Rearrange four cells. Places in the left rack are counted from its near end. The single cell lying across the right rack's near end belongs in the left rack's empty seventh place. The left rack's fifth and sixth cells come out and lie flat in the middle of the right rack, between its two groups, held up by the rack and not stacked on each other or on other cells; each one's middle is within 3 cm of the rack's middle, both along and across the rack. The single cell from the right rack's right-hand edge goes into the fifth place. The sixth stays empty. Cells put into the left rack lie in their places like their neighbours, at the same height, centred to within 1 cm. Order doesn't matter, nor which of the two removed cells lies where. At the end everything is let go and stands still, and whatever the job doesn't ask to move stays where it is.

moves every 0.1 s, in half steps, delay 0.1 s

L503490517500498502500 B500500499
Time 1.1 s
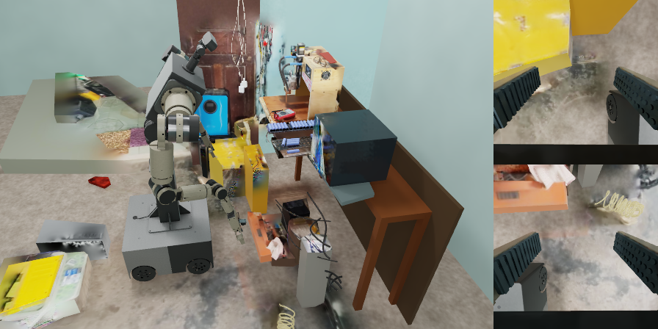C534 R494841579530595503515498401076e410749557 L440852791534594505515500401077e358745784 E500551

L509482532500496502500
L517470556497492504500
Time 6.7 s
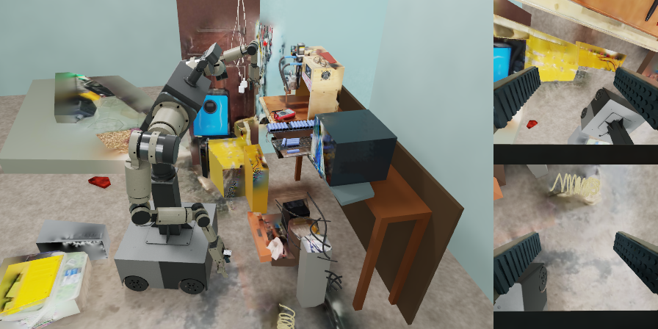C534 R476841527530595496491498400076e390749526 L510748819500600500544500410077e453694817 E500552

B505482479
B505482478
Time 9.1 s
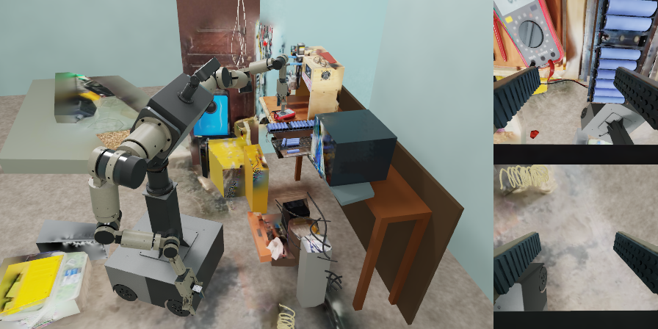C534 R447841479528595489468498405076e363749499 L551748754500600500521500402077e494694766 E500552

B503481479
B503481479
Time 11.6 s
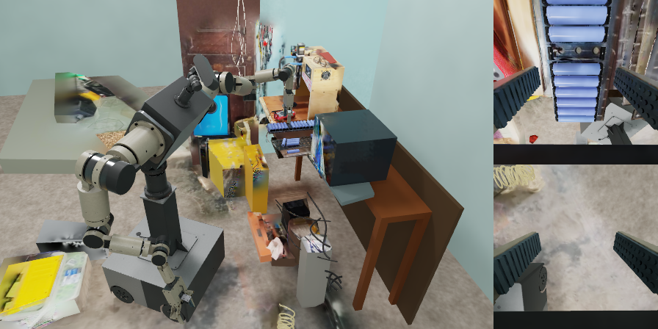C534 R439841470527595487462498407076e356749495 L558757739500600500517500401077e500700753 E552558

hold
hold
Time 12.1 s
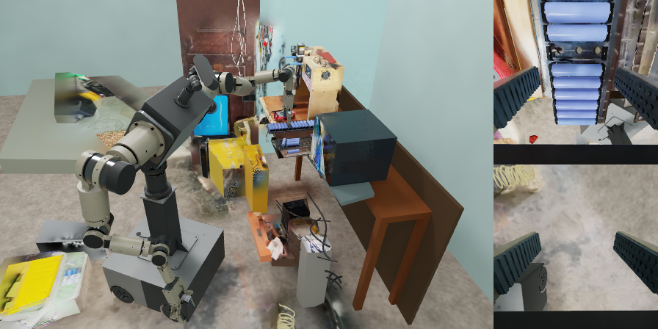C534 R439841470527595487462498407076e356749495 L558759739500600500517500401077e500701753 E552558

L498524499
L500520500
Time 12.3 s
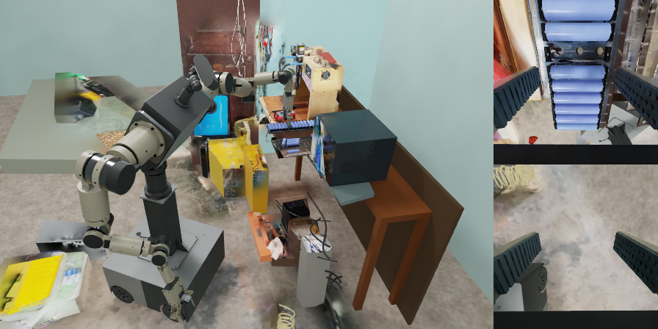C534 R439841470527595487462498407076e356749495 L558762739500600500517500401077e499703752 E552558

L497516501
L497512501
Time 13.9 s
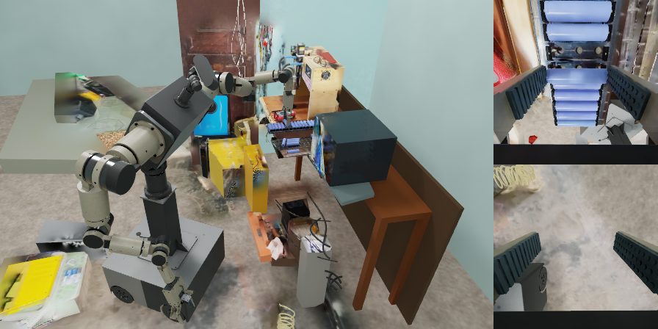C534 R439841470527595487462498407076e356749495 L558759739500600500517500402065e500701752 E552558

hold
L502486496
L505472494
L533478465503498490490
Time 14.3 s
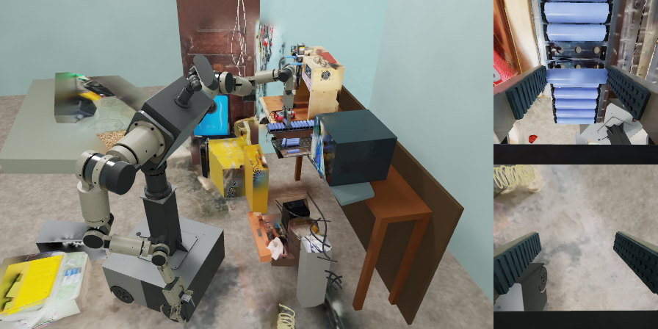C534 R439841470527595487462498407076e356749495 L559756738500600500517500402065e501700752 E552558

L556488438504498482490
L567494421503500479490
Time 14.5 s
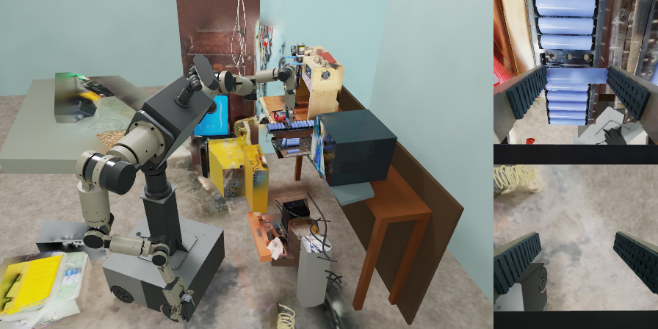C534 R439841470527595487462498407076e356749494 L563755734505600501519500402065e503699751 E552558

L577496411504500478490
L579498407504500478490
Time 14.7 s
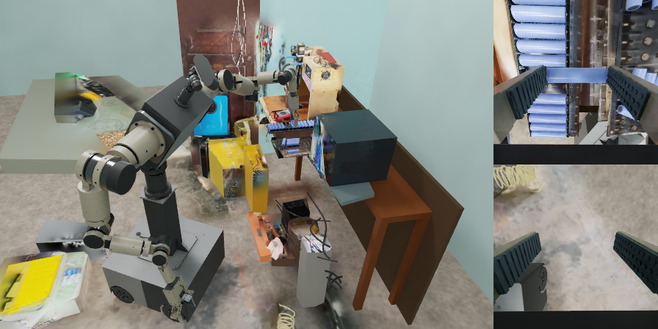C534 R439841470527595487463498407076e356749494 L571755725514599503520501402065e507700748 E552558

L577498406504498478490
L571508414503498479490
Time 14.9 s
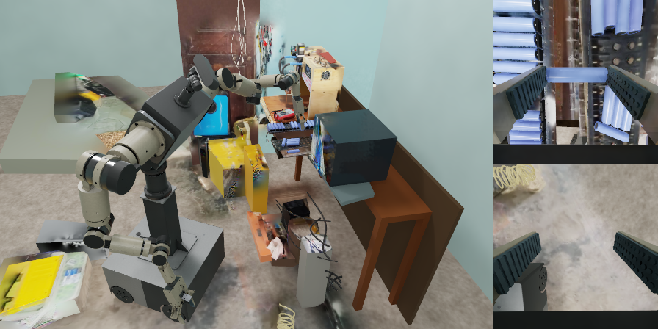C534 R439841470527595487463498407076e356749494 L579755715522597506521501402065e512702743 E552558

L562518423503500481490
L536534453501500489490
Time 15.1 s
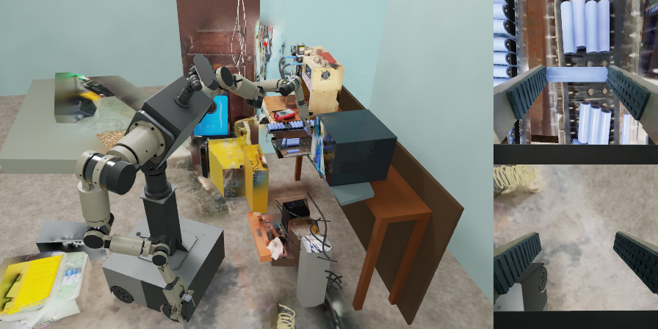C534 R439841470527595487462498407076e356749494 L589757704532595507521501402065e516705735 E552558

L513544482500500496490
L502538496
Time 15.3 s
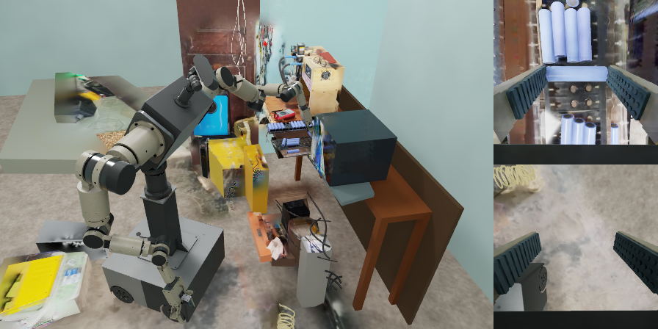C534 R438841470527595487462498407076e356749495 L591761701534594507521500402065e517708733 E552558

L497528501
L497520501e495520491
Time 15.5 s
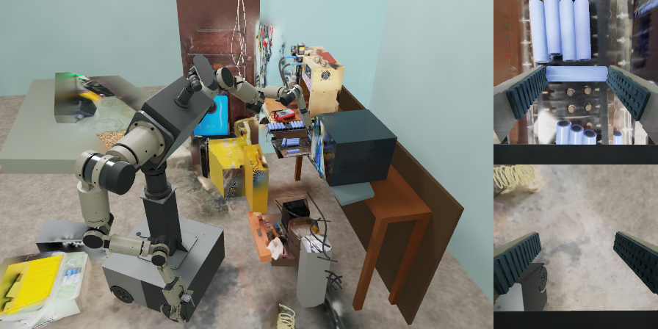C534 R438841470527595487462498407076e356749495 L591764701534594507521500402065e516710732 E552558

L498514499e496518489
L500508500500500500514
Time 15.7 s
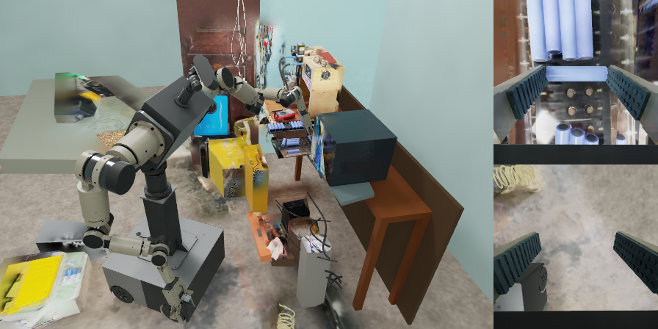C534 R439841470527595487462498407076e356749495 L591766701534594507521500402065e515712731 E552558

L499502502500500500511
L500500500500500500509
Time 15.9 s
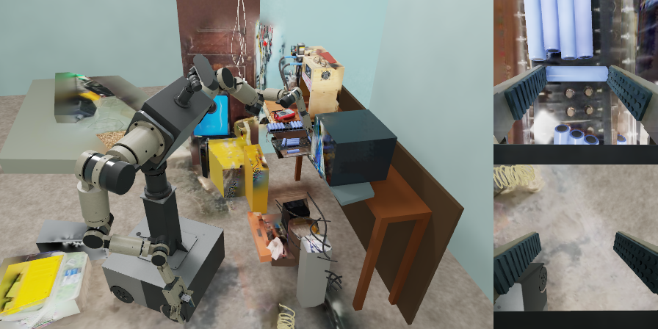C534 R439841470527595487462498407076e356749495 L591766701534594507521500402069e515712731 E552558

hold
hold
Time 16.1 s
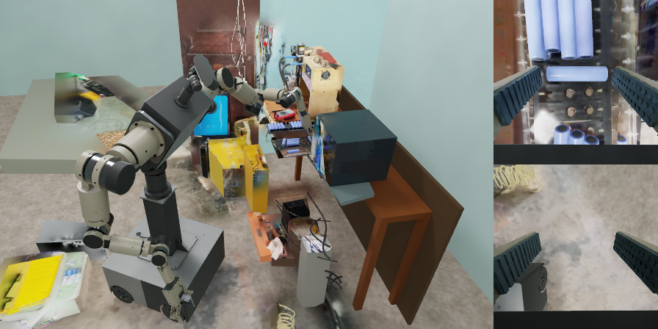C534 R439841470527595487462498407076e356749495 L591766701534594507521500402074e515712731 E552558

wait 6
L499486502
L499472502
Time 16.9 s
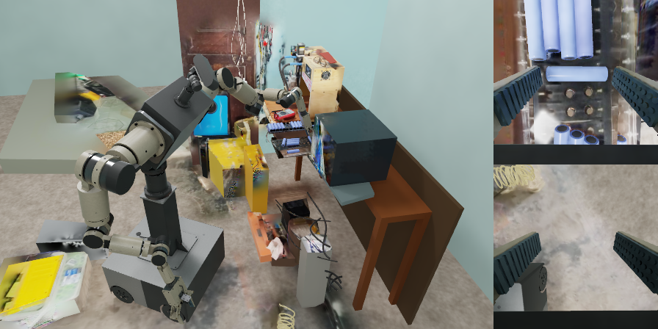C534 R439841470527595487462498407076e356749495 L591765701534594507521500402074e516712731 E552558

L478462496499508506500
L452458493500516513500
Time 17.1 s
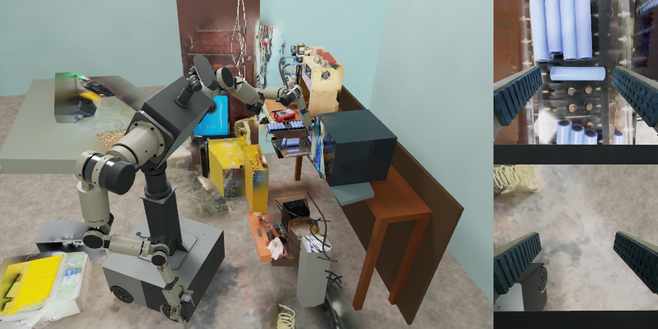C534 R438841470527595487462498407076e356749495 L590762701533594507520500402074e516710732 E552558

L425474490500522518500
L402492486499530524500
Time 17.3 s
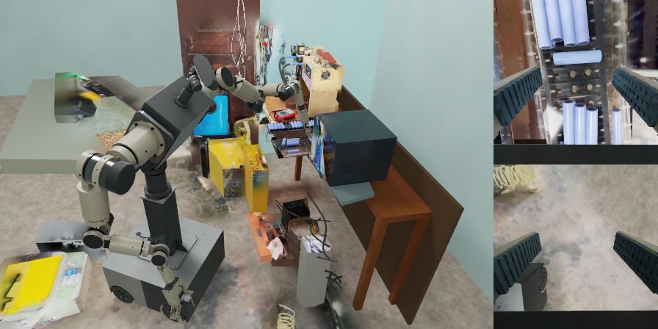C534 R438841470527595487462498407076e356749495 L580758699525597504509501400074e516708734 E552558

L395500487500532527500e489508510
L395498487500530527500e489512504
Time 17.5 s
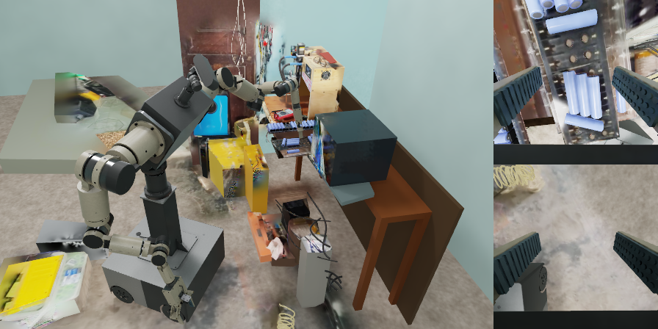C534 R438841470527595487462498407076e356749495 L571758698517598502500502400074e515707735 E552558

L407502486500528522500
L423506489500524518500
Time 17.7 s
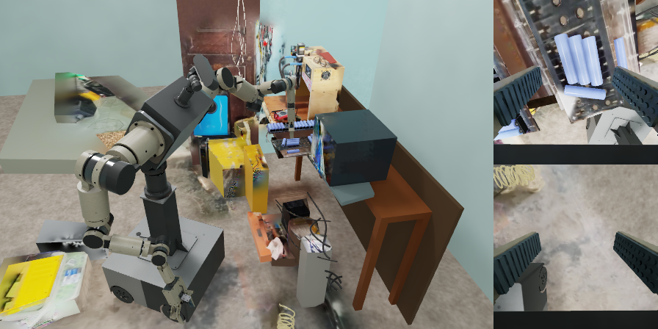C534 R439841470527595487462498407076e356749495 L557758696506600500485501401074e514708736 E552558

L452514494500514513500
L481520498500506504500
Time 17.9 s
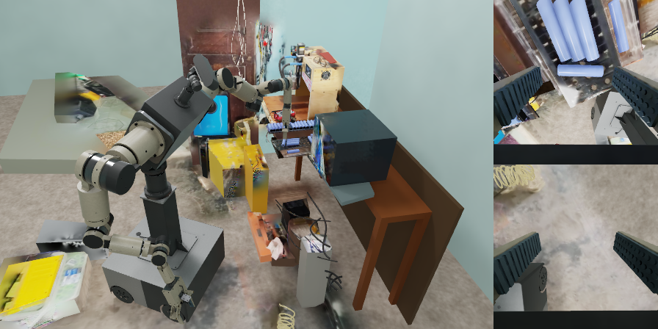C534 R439841470527595487462498407076e356749495 L552759696501600500480501402074e513709737 E552558

L491514500
L497504501
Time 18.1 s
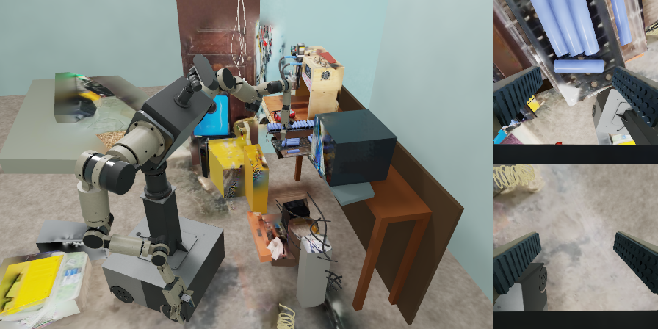C534 R439841470527595487462498407076e356749495 L551761695500600500478500402074e513710737 E552558

hold
hold
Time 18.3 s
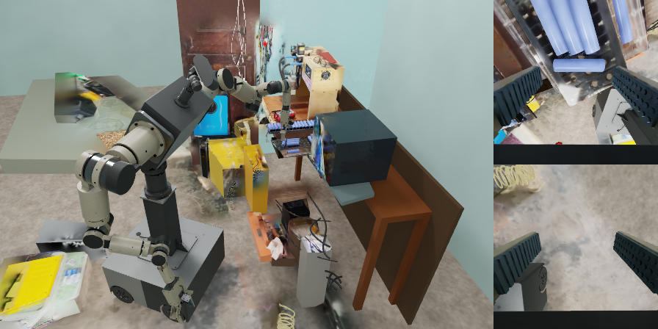C534 R439841470527595487462498407076e356749495 L551761696500600500478500402074e512710737 E552558

L501508498
L501514494500498500500
L499520497
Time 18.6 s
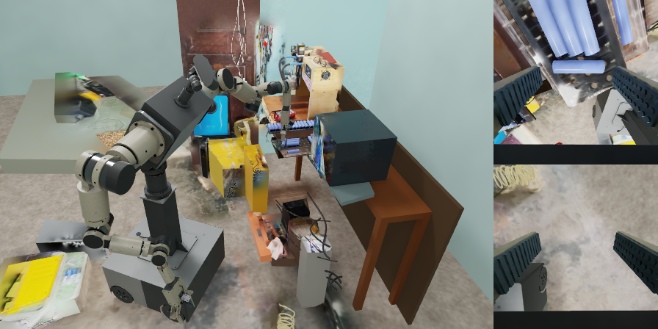C534 R439841470527595487462498407076e356749495 L551762695500600500478500402074e512711737 E552558

L498524499
L497518501
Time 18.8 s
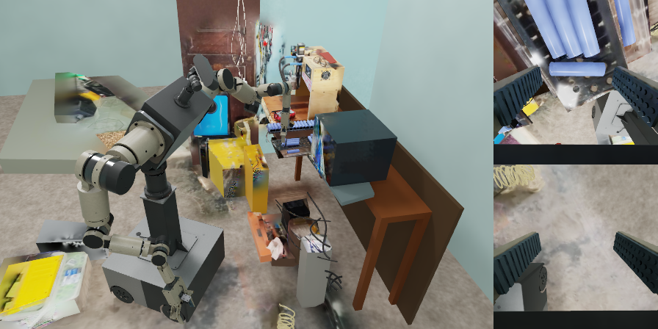C534 R439841470527595487462498407076e356749495 L551765695500600500479500402074e511712737 E552558

L499512502
L500508500
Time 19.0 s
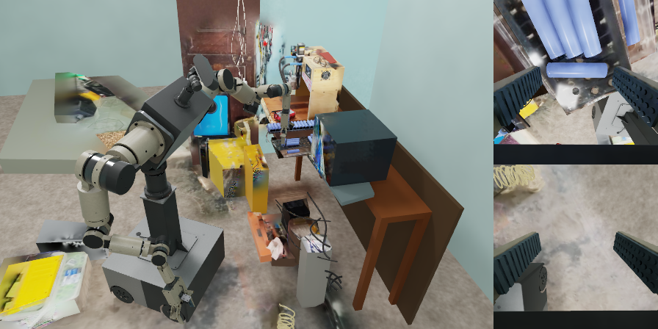C534 R439841470527595487462498407076e356749495 L551766695500600500479500402074e511713737 E552558

L498506499
L500504500500500500480
